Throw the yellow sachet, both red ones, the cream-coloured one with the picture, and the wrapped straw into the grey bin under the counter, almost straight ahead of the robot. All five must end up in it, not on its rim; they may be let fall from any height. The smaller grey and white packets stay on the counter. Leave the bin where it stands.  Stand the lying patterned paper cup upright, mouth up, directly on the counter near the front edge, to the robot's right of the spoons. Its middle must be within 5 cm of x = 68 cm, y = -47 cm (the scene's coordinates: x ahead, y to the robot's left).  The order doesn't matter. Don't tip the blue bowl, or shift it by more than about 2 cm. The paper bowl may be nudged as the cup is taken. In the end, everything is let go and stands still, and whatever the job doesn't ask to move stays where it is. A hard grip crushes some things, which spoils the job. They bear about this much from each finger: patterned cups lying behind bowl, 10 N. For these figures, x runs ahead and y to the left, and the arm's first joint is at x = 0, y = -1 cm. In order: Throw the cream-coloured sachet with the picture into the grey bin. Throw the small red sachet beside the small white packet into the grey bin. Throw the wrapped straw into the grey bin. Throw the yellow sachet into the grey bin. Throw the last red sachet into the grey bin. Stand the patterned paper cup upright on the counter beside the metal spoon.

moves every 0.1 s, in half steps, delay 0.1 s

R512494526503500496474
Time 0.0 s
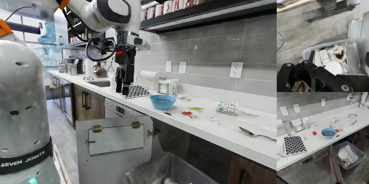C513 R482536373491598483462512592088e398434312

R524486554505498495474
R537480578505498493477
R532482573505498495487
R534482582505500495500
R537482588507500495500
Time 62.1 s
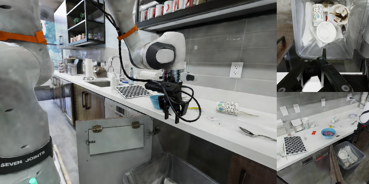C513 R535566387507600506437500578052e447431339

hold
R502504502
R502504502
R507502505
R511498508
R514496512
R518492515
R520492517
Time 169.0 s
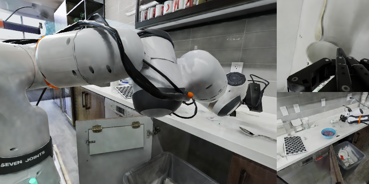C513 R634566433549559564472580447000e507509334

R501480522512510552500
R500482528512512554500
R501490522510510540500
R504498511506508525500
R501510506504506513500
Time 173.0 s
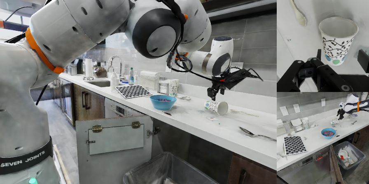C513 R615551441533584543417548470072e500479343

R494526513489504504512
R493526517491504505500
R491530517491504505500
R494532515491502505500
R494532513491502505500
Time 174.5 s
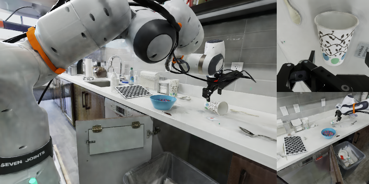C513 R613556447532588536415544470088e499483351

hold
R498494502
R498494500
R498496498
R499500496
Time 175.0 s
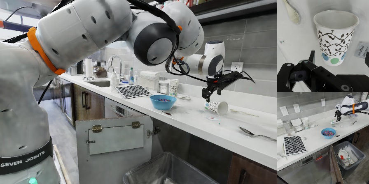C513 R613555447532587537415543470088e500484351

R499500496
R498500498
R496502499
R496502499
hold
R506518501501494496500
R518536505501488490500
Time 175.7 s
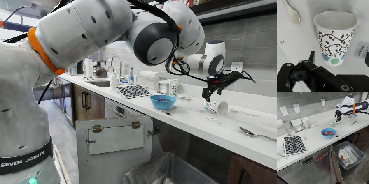C513 R613556447532588536415543470088e500484351

R525546506502490488500
R533548509504492488500
R535542511505494491500
R537534512505496491500
R536524515503496490500
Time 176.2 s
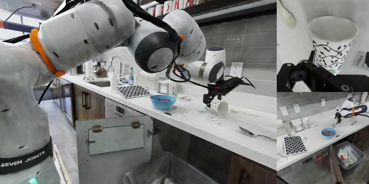C513 R615564446532587537417545467088e501489351

R534520517503496490500
R532516519503496490500
R528518516503498492500
R524518516503498492500
R522520513501498492500
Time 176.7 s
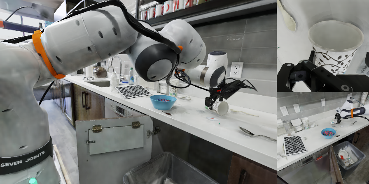C513 R618567447534586539418547467088e502494353

R519520511501496494500
R517522511501496494500
R515516510501496494491
R513512510501498494491
R513504510501498494493
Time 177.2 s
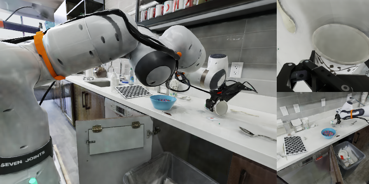C513 R620570447534586539418547467079e502498354

R513500510501498494500
R513498510501498494500
R513498510499498494500
R511500508
R507500505
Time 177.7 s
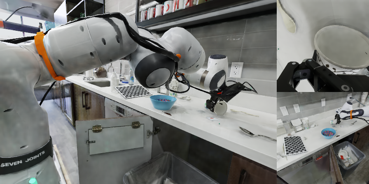C513 R620570448535585539419548467079e502499355

R506500503
hold
R505500491
R506500485
R507502481
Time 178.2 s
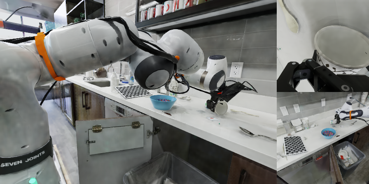C513 R622570448536585539420550466079e502500356

R509506481
R506506485
R506510487
R504514488
R503516490
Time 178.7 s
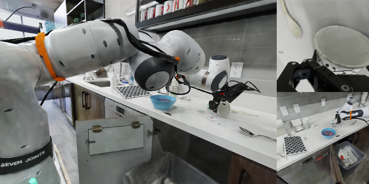C513 R624570446537584538421551466079e502501356

R499514492
R497514491
R493514495503498507500
R490514497503498507500
R490514497501500506500
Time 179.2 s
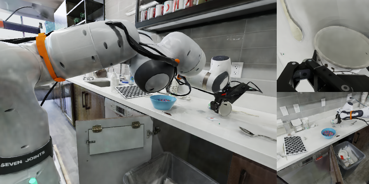C513 R625570445538584539421551466079e502502356

R490512497501500506500
R490512497501500506500
R490512497501500506500
R490512497
R490508497
R492506497
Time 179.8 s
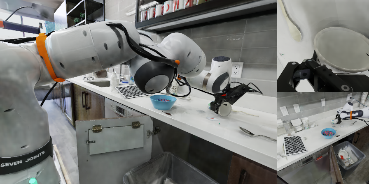C513 R625571445537584540420551467079e502503355

R492506497
R492506497
R492506499
R494506499
R494506499
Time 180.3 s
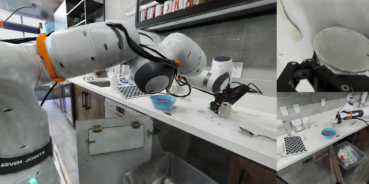C513 R625571445536584540420550467079e502503355

R494504499
R494504499
R494504499
R496504499
R496502499
R496502499
R496502499
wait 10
R502496500
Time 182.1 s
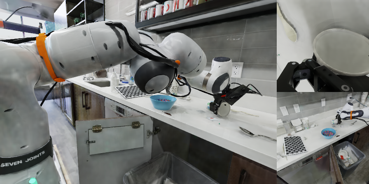C513 R624572444535585539419549466079e502502355

R504496499
R504496499
R504496499
R504494499
R501482490487500492500
R499470482472500488500
R498456475458502484500
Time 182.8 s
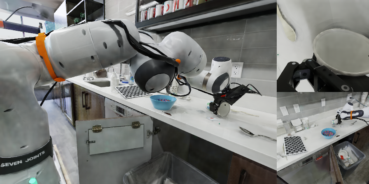C513 R623573444535586538420548464079e502501355

R494442475450508480500
R489428476449510478500
R485418478449512478500
R481414477449512478500
R479414477449512478500
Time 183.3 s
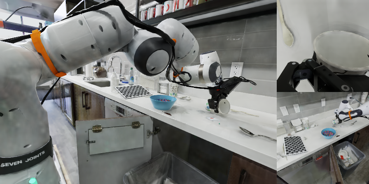C513 R621568438543590511424543451079e499492360

R489406454449510478500
R500400431449510478500
R510404417455508479500
R514414417460508482500
R512426431466506483500
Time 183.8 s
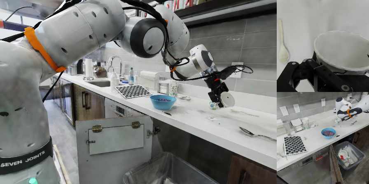C513 R620555423551583478425531442079e494482364

R506442462478504487500
R501452480482502487500
R500458488484502487500
R501458492484502487500
R503460496486500488500
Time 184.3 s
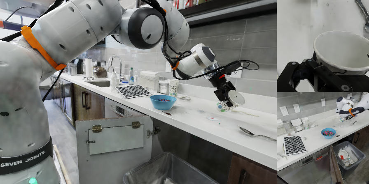C513 R621552411552578465424524440079e493478363

R502460502490500486500
R501460508492500487500
R501460510492500489500
R500458512494500489500
R502460514494500489500
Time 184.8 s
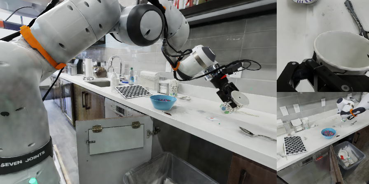C513 R622551406553575460424521438079e492477362

R501460518494500489500
R500462524496500489500
R502464531498500490500
R501464535500498488500
R501464535500498488500
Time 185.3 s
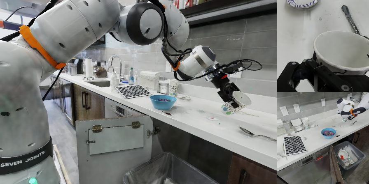C513 R622551404553573458424520438079e492476363

R501464535502498488500
R501470533501498490500
R501480522501500494500
R502490510
R504500501
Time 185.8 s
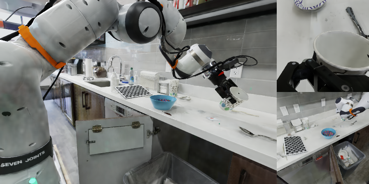C513 R621546408557571459425523438079e491475364

R507502495
R507502497
R504504501
R504504503
R503504505
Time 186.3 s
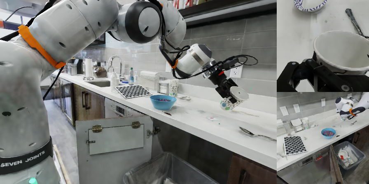C513 R622546407557570458425524438079e491475364

R503506505
R501506504
R501506504
R499504504
hold
hold
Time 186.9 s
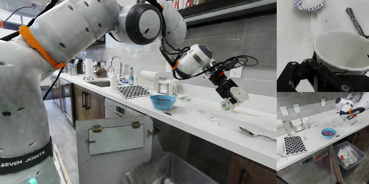C513 R622547408557571458425524438079e491476364

hold
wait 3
R505498468492502499500
R509498439482506497500
R513498411474508496500
R511500423478506497500
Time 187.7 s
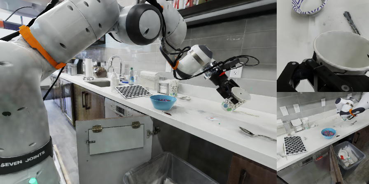C513 R623546402556567452424521439079e491476364

R510502419476508496500
R507502414474508496500
R508500404471510494500
R505500424477506494500
R503500424477508494500
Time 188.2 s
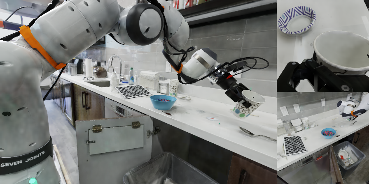C513 R626546388555559441421513440079e492477363

R504498418475510494500
R506496408471512492500
R505498426477508493500
R505500424477508493500
R504500418475510492500
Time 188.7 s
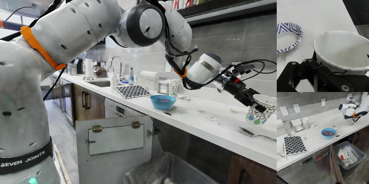C513 R628546372552546429418505443079e493480362

R506498408471512490500
R503500426477510491500
R505504424479508491500
R506504420479508493500
R508502408477508493500
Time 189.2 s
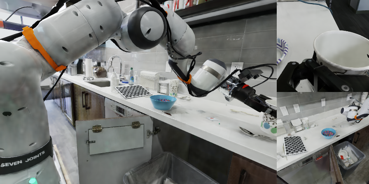C513 R629546359549534420415500447079e495482362

R505504426481506493500
R505524438489504494500
R503538454495502495500
R502544460
R501544464
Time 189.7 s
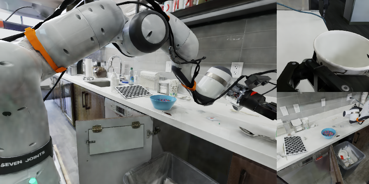C513 R630549347547525415413496451079e497486361

R503538468
R504532472
R505526479505498497500
R507524483505496497500
R506524487505496497500
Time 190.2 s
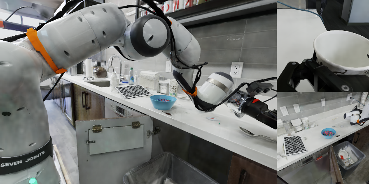C513 R630554343546524414412496452079e498488360

R505526491505496497500
R505528491505496497500
R505526491505496497500
R507520491
R507514491e499500504
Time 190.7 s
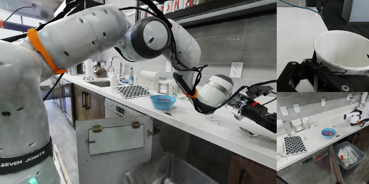C513 R630557343546524415413496452079e498490360

R507512493
R505510493
R501512496
R497510495
R496508497
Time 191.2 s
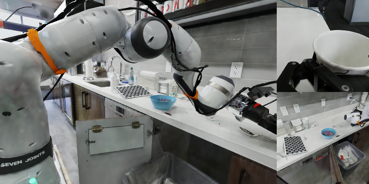C513 R632558342548524416413497450079e498490360

R496504497
R496500499
R496498499
R496496499
R498496500
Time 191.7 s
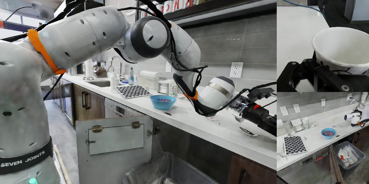C513 R631559342548525416413498450079e498490361

R498496500
R498496500
hold
hold
hold
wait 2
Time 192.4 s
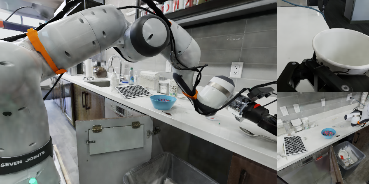C513 R631558342548525416413498450079e498489361

hold
R500500500500500500509
R500500500500500500509
R500500500500500500507
hold
hold
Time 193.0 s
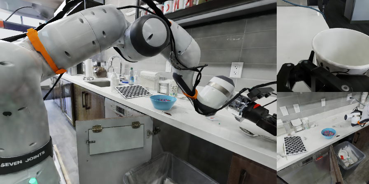C513 R631559342548525416413498450088e498489361

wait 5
R497500508
R491500517
R486500524500498500500
R481498530498496500500
R477498535
R474496537498496500500
R471494542498494498500
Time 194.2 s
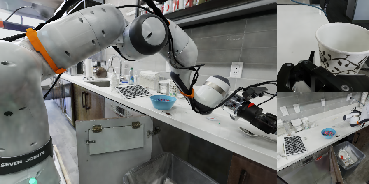C513 R629559347550526417414498448088e496487362

R467494546498492498500
R462462555498494498500
R458430563
R458402567
R454388566
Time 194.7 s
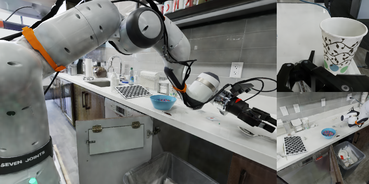C513 R624556358553527419417499445088e493482366

R461416543
R473452518493502503500
R482482497493504505500
R490500486493504505500
R494502487495504505500
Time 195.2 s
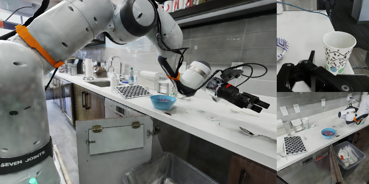C513 R619544366554526420417501444088e488474368

R498498490495504503500
R501496492
R503496496
R504498499
R504498501
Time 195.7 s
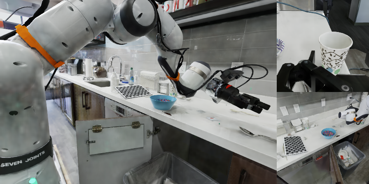C513 R618544365552525419416498445088e488474368

R506500503
R504500503
R504502503
R504504503
R502504502
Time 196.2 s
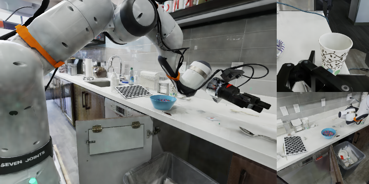C513 R618543365552525419416498446088e488474368

R502506502
R502504500
hold
hold
hold
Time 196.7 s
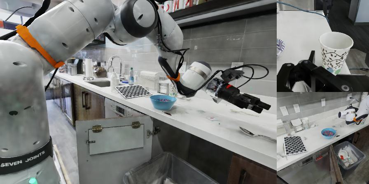C513 R618544365552525418416498446088e488475368

hold
hold
hold
hold
hold
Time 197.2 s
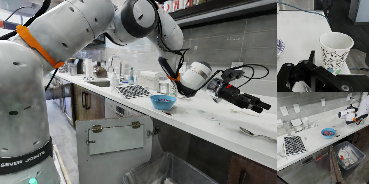C513 R618543365552525418416498446088e488475368

hold
hold
hold
hold
hold
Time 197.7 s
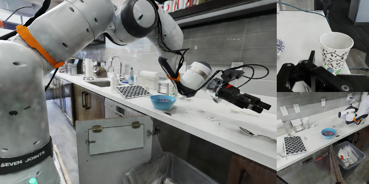C513 R618543365552525418416498446088e488475368

hold
hold
hold
hold
hold
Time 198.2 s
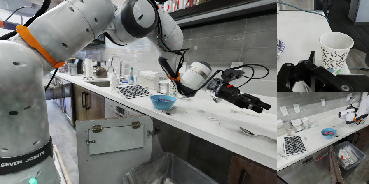C513 R618543365552525418416498446088e488475368

done
